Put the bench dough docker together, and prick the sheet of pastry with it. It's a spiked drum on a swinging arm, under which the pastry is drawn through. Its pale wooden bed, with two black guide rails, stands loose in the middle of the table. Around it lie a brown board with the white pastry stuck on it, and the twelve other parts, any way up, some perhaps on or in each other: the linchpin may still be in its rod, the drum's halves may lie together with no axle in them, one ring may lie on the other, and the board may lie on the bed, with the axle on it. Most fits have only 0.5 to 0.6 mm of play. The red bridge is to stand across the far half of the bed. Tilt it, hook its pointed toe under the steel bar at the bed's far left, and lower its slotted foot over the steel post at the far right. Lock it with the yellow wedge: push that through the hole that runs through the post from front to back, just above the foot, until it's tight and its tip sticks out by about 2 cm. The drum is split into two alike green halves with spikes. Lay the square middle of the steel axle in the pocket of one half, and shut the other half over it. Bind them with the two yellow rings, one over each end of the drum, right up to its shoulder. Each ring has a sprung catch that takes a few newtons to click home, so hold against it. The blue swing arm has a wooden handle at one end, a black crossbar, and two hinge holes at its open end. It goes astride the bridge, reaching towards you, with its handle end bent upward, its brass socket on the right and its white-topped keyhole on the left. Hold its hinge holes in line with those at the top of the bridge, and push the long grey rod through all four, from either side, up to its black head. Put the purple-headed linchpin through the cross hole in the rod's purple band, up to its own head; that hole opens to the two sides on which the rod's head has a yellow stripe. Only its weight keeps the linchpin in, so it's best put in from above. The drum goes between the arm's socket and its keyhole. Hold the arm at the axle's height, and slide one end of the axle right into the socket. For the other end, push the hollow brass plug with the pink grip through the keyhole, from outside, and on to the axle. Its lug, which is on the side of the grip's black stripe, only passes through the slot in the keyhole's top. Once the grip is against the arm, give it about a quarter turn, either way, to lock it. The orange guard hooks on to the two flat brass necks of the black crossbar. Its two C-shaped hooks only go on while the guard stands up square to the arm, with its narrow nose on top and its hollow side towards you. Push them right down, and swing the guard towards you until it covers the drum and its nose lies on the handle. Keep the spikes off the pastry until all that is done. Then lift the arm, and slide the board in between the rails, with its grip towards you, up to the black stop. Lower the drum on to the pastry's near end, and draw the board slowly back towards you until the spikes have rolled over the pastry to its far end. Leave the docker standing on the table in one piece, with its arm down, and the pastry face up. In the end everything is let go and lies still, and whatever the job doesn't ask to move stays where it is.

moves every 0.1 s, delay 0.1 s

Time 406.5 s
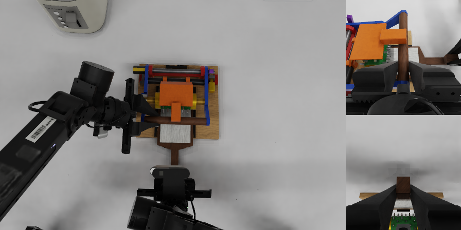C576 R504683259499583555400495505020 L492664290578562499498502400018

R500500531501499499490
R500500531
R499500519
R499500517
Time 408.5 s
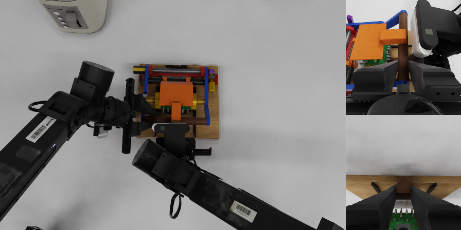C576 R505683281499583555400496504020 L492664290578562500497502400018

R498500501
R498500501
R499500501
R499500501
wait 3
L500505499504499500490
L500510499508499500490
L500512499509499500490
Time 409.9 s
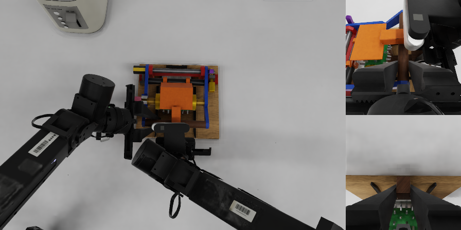C576 R505683281499583555400496505020 L492668289578562509498517402018

L500508500505499500490
L500508500506499500490
L500506500504500500490
L500504500
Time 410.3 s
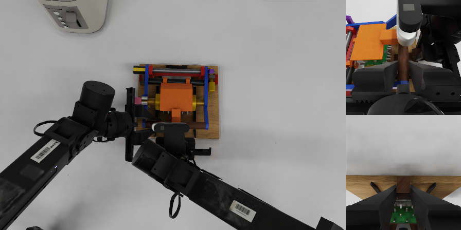C576 R505683281499583555400496505020 L492670289578561513498524403018

L500504500
L500504500
L500504500
L500504500
L500503500
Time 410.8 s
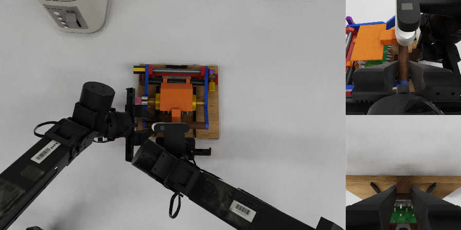C576 R505683281499583555400496505020 L493670289579560514498525403018

L499503500
L499503500
L499503500500499500514
L499502500500499501512
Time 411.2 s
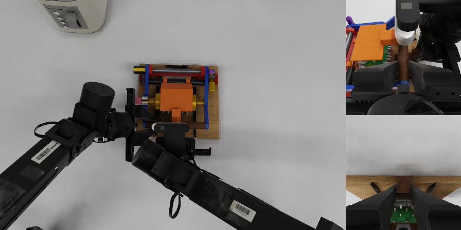C576 R505683281499583555400496505020 L493670289579560514498526403019

L499502499499499501509
L498505496495499501500
L497505496495499501500
L498504495496499501500
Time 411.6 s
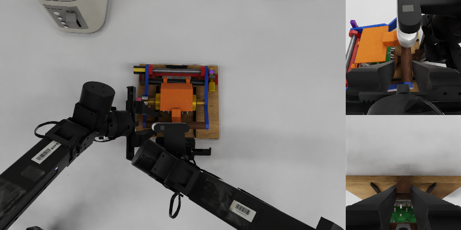C576 R505683281499583555400496505020 L493670290579559516497529404030

L498504496496499501500
L498504496497499501500
L499504496
L499503498
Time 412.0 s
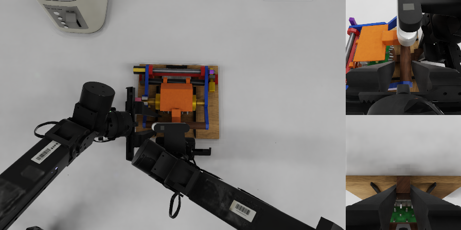C576 R505683281499583555400496505020 L493670290579560515498527404030

hold
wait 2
L496497499
L492494498
L484487497
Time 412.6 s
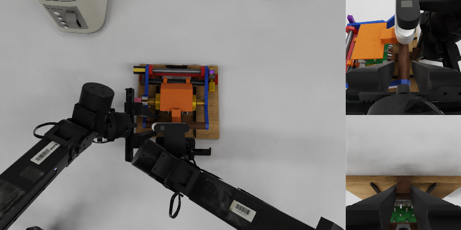C576 R505683281499583555400496505020 L492670289578561515499526403030

L479482496
L475480498505501501500
L474481499509500503500
R500500498 L471484501514500506500
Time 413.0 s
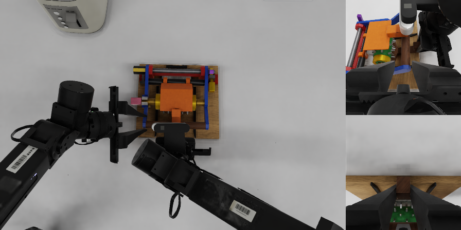C576 R505683281499583555400496505020 L483664289577561518500529404030

R500500496 L469487502517499509500
R500500493 L467489502518499511500
R500500490 L467489502518499511500
R501500488 L466490500517499512500
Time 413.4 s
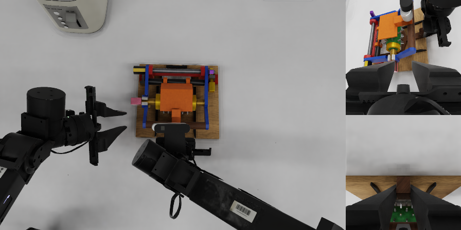C576 R505683281499583556400495505020 L471658289570563533498548412030

R501501485 L467490499517498513500
R502501482 L467490498517498514500
R502501481 L467491497516498515500
R502501482497500499490 L467491495515499516500
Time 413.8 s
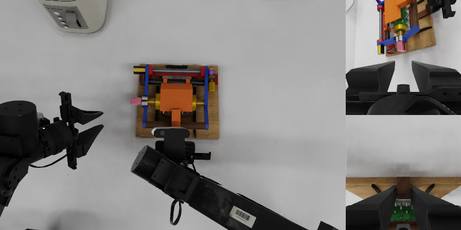C576 R504683279499582558400495505020 L458653288559565549492564424030

R502501481497500499490 L467492494514499517500
R502501481497499499490 L467493492514498517500
R502501481497499499490 L467493491513498518500
R502501481497499499490 L468493490512498518500
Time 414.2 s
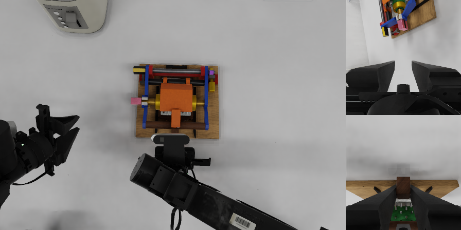C576 R504683276499582558400495506020 L446649285544565562481574436030

R502501481497499499490 L468494489511498519500
R502501481496499499490 L469495488510498519500
R502501481496499499490 L471495487509498519500
R502501480496499499490 L478496490507498516500
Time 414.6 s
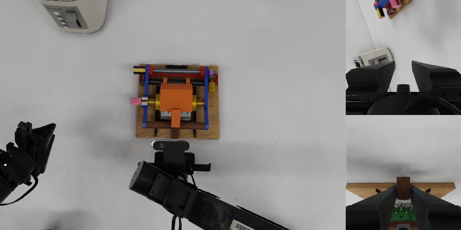C576 R504683273499581558400495506020 L435647280527564572466576445030

R502501480497499499490 L484497493505499512500
R503501481497499499490 L491498497503500507500
R503501482497499499490 L496498499502500503500
R502501481497499499490 L499498501
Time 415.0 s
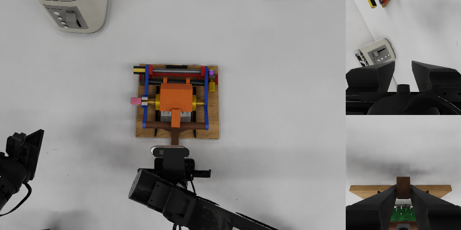C576 R504683269499581558400495506020 L430646277518563575458574448030

R502501481496499499490 L499498501
R503501481496499499490 L499497501
R503502481497499499490 L499497501
R502501480497499499490 L499497501
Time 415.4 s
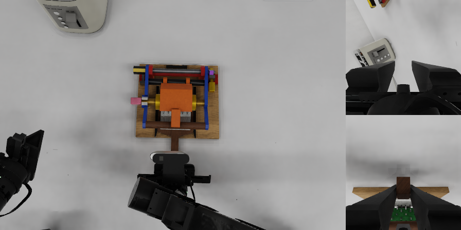C576 R504683266499581558400495505020 L430646277518563575458574448030

R502501481496499499490 L499497502
R503501482496499499490 L500498501
R503502481496499499490
R502502480496499499490
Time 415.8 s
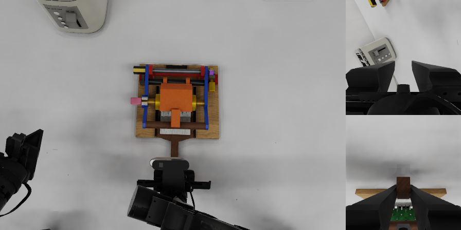C576 R504683262499581558400495506020 L429646277518563576458574448030

R503502481496499499490
R503502484496499499490
R503501483496499499490
R503501482496499499490
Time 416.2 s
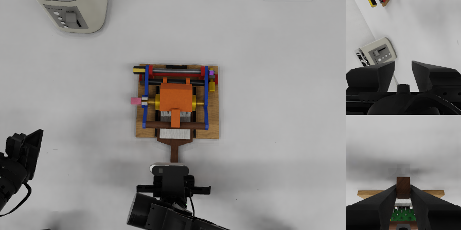C576 R504683260499581558400495506020 L430646277518563576458574449030

R503502484496499499490
R503502486496499499490
R503502486496499499490
R503502487496499499490
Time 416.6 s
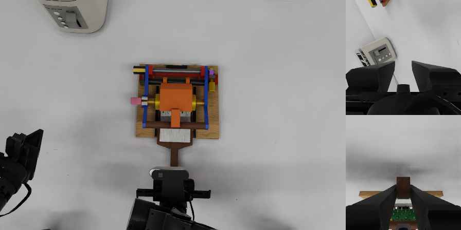C576 R504683258499581558400495505020 L430646277518562576458575449030

R504502489496499499490
R504502490496499499490
R503502490496499499490
R503502490496499499490
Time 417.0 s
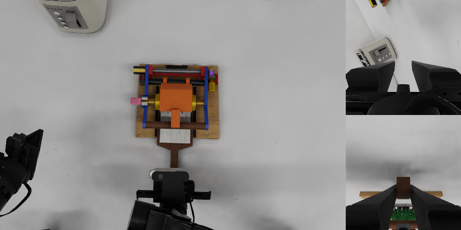C576 R504683257499581558400495505020 L430646277518562576457575449030

R503502490496499499490
R502502492496499499490
R502502494
R502502495
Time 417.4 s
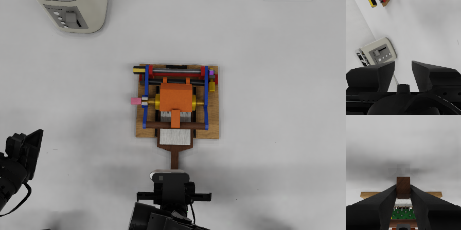C576 R504683256499582557400495505020 L430646277518562576457575449030

R501502496
hold
hold
hold
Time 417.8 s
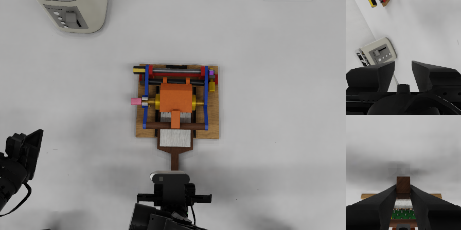C576 R504683255499583556400495505020 L430646277518562576458575449030

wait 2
R501501501501500500514
R501500501501500500512
R501500501501500500509
R499497504
